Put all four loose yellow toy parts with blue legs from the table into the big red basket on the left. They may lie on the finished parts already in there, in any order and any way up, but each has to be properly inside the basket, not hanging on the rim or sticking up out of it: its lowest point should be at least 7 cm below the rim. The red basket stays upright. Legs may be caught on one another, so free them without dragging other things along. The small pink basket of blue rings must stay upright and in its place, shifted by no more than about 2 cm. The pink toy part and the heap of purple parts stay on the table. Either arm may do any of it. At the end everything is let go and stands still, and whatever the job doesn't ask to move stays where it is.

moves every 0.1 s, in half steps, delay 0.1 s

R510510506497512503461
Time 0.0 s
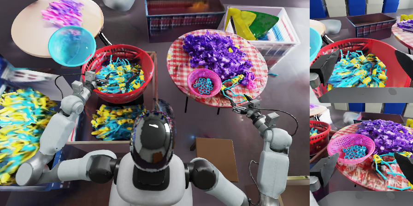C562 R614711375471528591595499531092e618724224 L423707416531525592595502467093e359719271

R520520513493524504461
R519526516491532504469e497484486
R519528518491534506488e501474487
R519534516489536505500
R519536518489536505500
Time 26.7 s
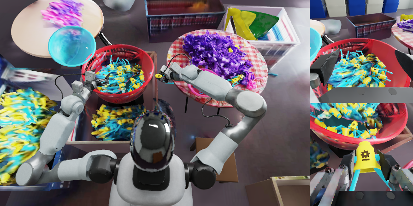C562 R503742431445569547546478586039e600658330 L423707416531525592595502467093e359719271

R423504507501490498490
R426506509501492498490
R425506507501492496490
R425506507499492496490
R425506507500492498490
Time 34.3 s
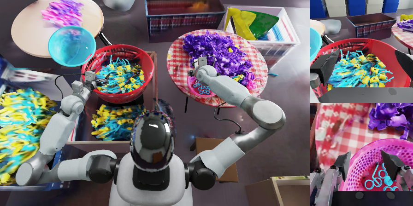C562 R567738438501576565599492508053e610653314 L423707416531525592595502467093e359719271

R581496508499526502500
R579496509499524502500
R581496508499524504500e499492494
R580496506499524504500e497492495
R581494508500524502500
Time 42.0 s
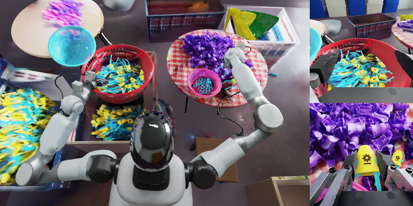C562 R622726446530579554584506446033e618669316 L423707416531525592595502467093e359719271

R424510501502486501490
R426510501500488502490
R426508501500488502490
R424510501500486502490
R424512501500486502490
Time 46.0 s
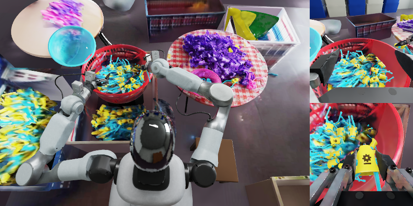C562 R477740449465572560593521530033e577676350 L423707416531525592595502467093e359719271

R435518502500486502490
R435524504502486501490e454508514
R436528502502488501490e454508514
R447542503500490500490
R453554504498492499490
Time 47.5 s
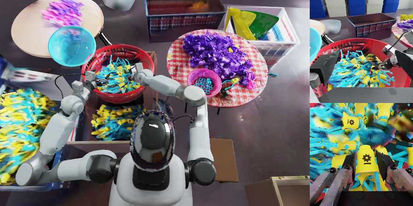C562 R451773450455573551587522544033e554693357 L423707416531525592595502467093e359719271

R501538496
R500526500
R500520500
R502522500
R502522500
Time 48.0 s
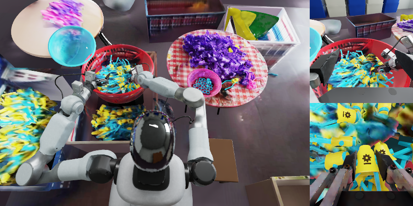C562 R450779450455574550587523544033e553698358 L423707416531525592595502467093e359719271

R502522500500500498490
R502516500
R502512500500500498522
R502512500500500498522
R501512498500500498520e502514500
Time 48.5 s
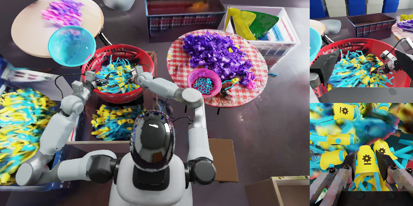C562 R450782450456574550587522544033e552699358 L423707416531525592595502467093e359719271

R501510498500500498507e504514499
R501506498
R504502499
R504504499
R502504500
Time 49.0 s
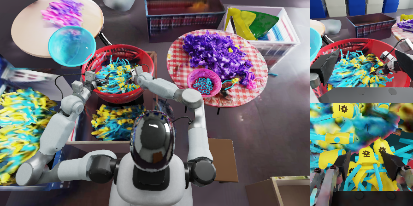C562 R451783450456575550587522543053e552701358 L423707416531525592595502467093e359719271

hold
hold
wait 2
R517468494500502502500
R534436489500504502500
R546400488504506501500
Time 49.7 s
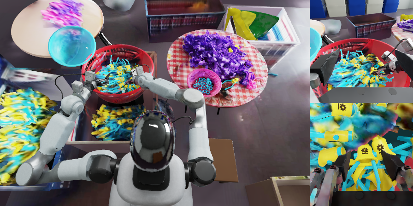C562 R453780449457575551588522542053e555699357 L423707416531525592595502467093e359719271

R547390482504506501500
R548388477505506503500
R550388479505506503500
R556392477504506501500
R560394478504506501500
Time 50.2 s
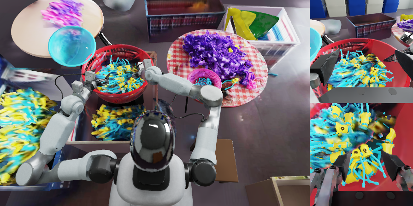C562 R467755446460573556591522537053e572686354 L423707416531525592595502467093e359719271

R561422482502508501500
R561446486500512500500
R561462486500512498500
R535472491500506500500e522470482
R542484493500510500500e520474482
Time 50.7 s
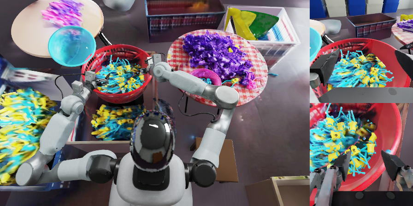C562 R483739442465572560593521529053e585678347 L423707416531525592595502467093e359719271

R562494492497516497500
R577492493497518497500
R573492494497518497500
R573498494497518497500
R573500494497518497500
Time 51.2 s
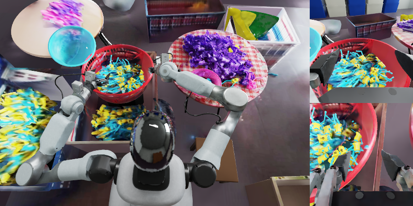C562 R499737441476574562597520515053e592674343 L423707416531525592595502467093e359719271

R573500494498516499500
R573500494498516499500e536514480
R575500493497518497500e534518481
R570500492498518499500
R568500493498516499500
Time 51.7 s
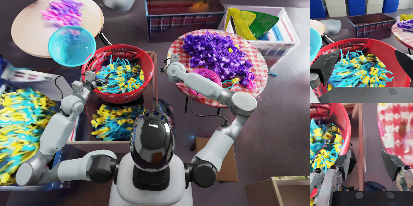C562 R518737440487576564598517499053e600675338 L423707416531525592595502467093e359719271

R573500494498516499500
R573498494498518499500
R575500493497518497500e527518483
R573500494497518497500e525522483
R571502494498518499500
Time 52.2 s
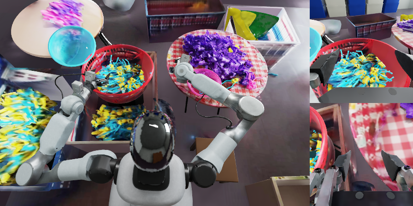C562 R536737439499578563597515483053e607677332 L423707416531525592595502467093e359719271

R571500494498518499500
R573500494496518499500
R573498494498518499500
R578498496498518499500
R577500495497518497500
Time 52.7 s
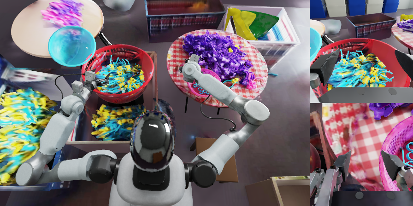C562 R554737438510579560594513468053e612679328 L423707416531525592595502467093e359719271

R577500495497518497500
R575500495498518499500e514508484
R577498495498518499500
R575500495498518499500
R576500497498520499500
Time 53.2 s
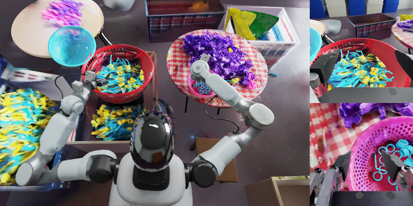C562 R573737436520580556588510454053e616680324 L423707416531525592595502467093e359719271

R578500496498520499500
R577498495497518497500
R579498494497518497500
R577500495496518499500
R579500494496520499500
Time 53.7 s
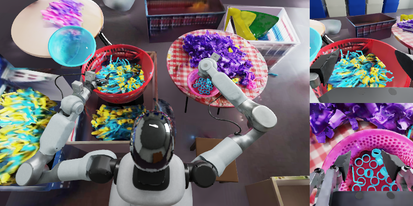C562 R592737435531581550580507440053e618680321 L423707416531525592595502467093e359719271

R579500494497520497500
R577500495497520497500
R579504494498520499500
R579508494498520499500
R579512492497520497500e501492496
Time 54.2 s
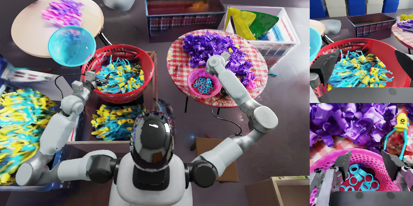C562 R610738434539582542569503428053e619680320 L423707416531525592595502467093e359719271

R577516493497516497500e501494496
R575514495500514498500
R575516495500514498500
R548514494498510499500
R540516496498508499500
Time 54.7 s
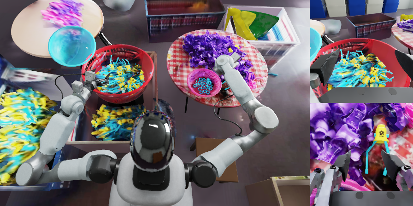C562 R628741433546581536560501420053e619680319 L423707416531525592595502467093e359719271

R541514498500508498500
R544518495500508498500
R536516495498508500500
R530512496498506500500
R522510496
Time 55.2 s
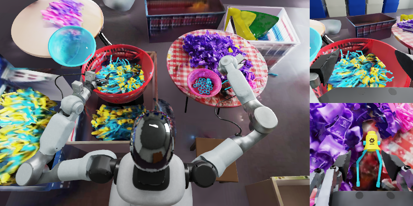C562 R637745432549581532555500416053e620682319 L423707416531525592595502467093e359719271

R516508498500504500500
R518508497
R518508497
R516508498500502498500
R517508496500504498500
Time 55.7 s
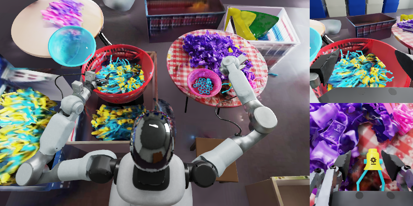C562 R640746432549581531553500415053e620682319 L423707416531525592595502467093e359719271

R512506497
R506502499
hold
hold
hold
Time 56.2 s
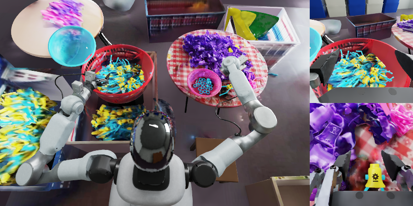C562 R642747432550581530552500415053e620683319 L423707416531525592595502467093e359719271

R484504479497500503500
R467506459495502505500
R454508450496500507500
R450510449496498509500
R478530473498498507500
R503550497
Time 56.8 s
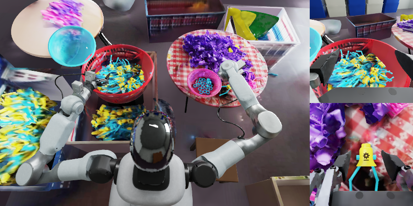C562 R635750422546585527551499414053e623683314 L423707416531525592595502467093e359719271

R518554506
R524546504
R516522504500502500460
R504508501500500500460
R499500502500500500460
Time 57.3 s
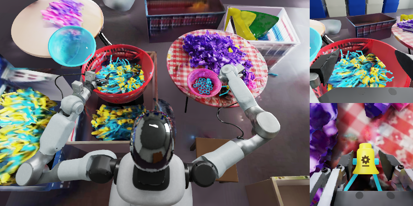C562 R638759423546585527551499414038e624686314 L423707416531525592595502467093e359719271

R498500500500500500469
R498500500500500500468
R498500500500500500468
R510490491
R521480484
R534464479
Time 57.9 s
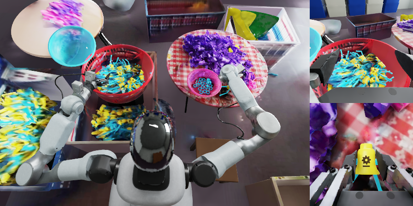C562 R639759422546585526551499414033e624686313 L423707416531525592595502467093e359719271

R538458478
R529442484
R520430489
R504412499
R502404501
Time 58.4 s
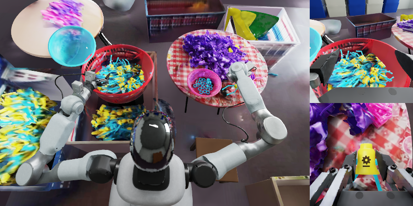C562 R646746417546585526551498414033e626683308 L423707416531525592595502467093e359719271

R500438506
R500474506
hold
hold
R474486503502492500490
R447470503506482499490
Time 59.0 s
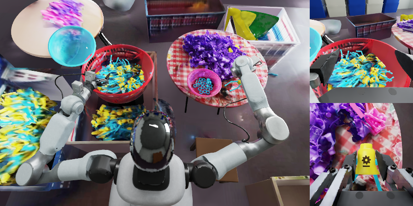C562 R646736417546585527552499414033e626680307 L423707416531525592595502467093e359719271

R446468506506482499490
R444470508506482499490
R438474508507480496490
R428470508509476496490
R424476509506478499490e501478487
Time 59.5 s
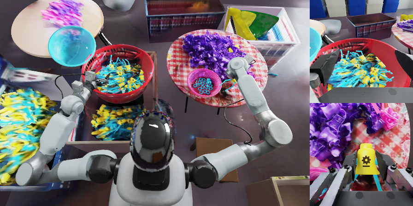C562 R632730418542582538565502424033e627679304 L423707416531525592595502467093e359719271

R424480509506478499490e496474493
R426482509506478499490
R424492509504478499490
R424498511502480500490
R422498512503478497490
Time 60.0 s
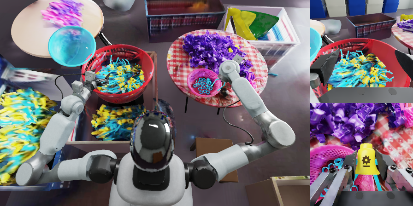C562 R614727421535580548577505437033e627676303 L423707416531525592595502467093e359719271

R422500512504478499490
R421504512502480500490
R422504512504480499490e489482513
R421506512504478499490e489482513
R428506510503480497490
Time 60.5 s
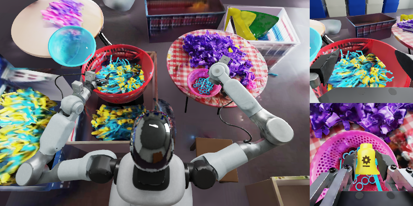C562 R595727424526579556587506452033e625674306 L423707416531525592595502467093e359719271

R424504511503480497490
R422506510502480500490
R422504512502480500490
R424504511504480499490
R422506512504478499490
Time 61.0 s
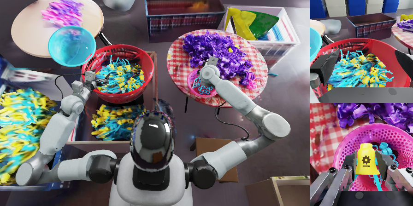C562 R577728427517577562594506467033e622672310 L423707416531525592595502467093e359719271

R422506510502478500490
R424504509502480500490
R424504511504480499490
R422506512504480499490
R424506509502480500490
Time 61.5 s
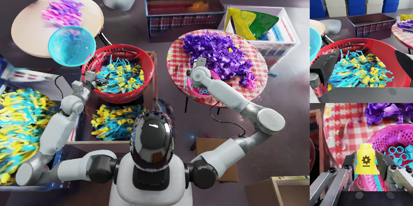C562 R558730430506575566599506485033e619671316 L423707416531525592595502467093e359719271

R424506509502480500490
R424504511504480499490
R424504511504480499490
R426504511504480499490
R427504513502480500490
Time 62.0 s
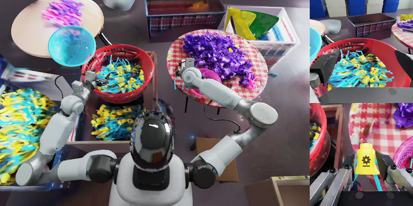C562 R539731432494573568600505503033e613671323 L423707416531525592595502467093e359719271

R427506513502480500490
R427504513504480499490
R426506511504480499490e468484527
R427504513502482500490e463480526
R431502514503482497490
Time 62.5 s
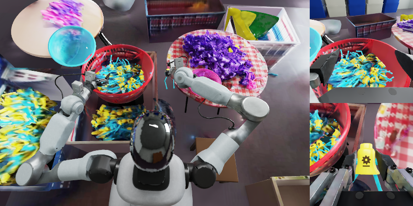C562 R522733435483572568598505519033e607670329 L423707416531525592595502467093e359719271

R429502514504482499490
R429506512502482500490
R427506513502480500490
R427502515504480499490e457482524
R429504512504482499490e454478522
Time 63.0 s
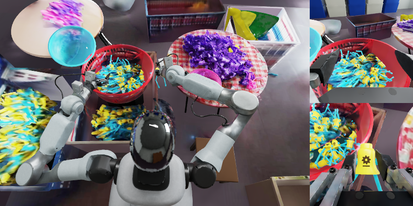C562 R502734438471570565593503537033e597668337 L423707416531525592595502467093e359719271

R432502516504482499490
R430504516504482499490
R432506516504482499490
R426506511502480500490e448484522
R427504513502482500490e443482519
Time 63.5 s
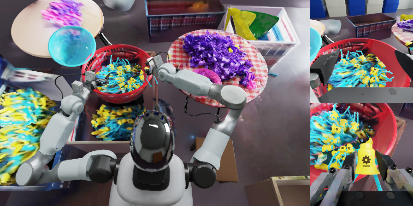C562 R483736440461569561585502553033e586667343 L423707416531525592595502467093e359719271

R434500517505482497490
R432502517506482499490
R432510516502482500490
R431514514502480500490
R436522516504478499490
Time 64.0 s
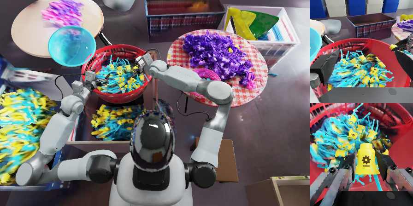C562 R467737443452567556575499566033e575666348 L423707416531525592595502467093e359719271

R440534515504478499490e445516520
R444542514504478499490e445520518
R458552513501488498490
R470562512497498497490
R471568507
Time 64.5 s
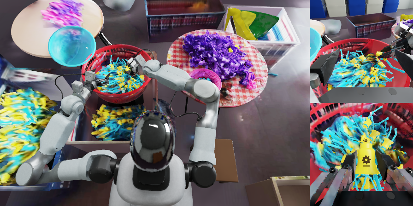C562 R451747445443567548562497578033e561672353 L423707416531525592595502467093e359719271

R481570505496500499490
R493574504
R499574504497502497490e491556513
R498570500e492556510
R493558498496500501490
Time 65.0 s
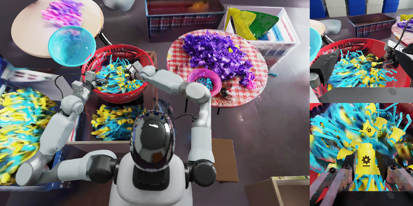C562 R448765446445569546562497578033e555682356 L423707416531525592595502467093e359719271

R498546500
R501538504498500499490
R500534502
R498522500e500526502
R500518500e506528500
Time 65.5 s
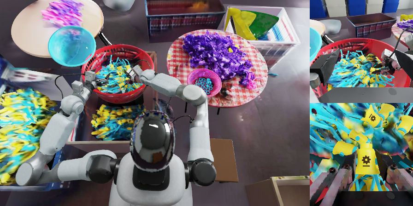C562 R447775446445571545562499578033e553689357 L423707416531525592595502467093e359719271

R500514500
R500514502
R500512502
R500512502
R500514500498500499521
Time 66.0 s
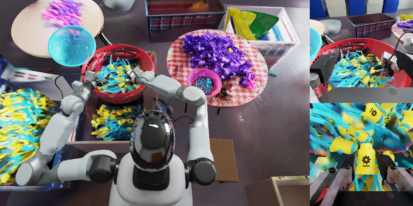C562 R447778446445570545562499578033e554694357 L423707416531525592595502467093e359719271

R502514500498500499521
R503514497500500498519e504518501
R502506500500500500508e506514500
hold
hold
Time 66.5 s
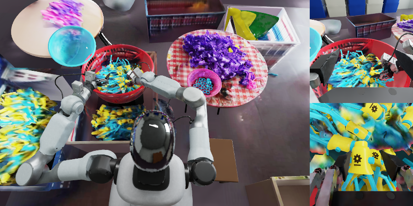C562 R447780446445571544562499578053e554695357 L423707416531525592595502467093e359719271

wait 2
R509476496
R519454493
R533420492504500501500
R538404486
R541398481
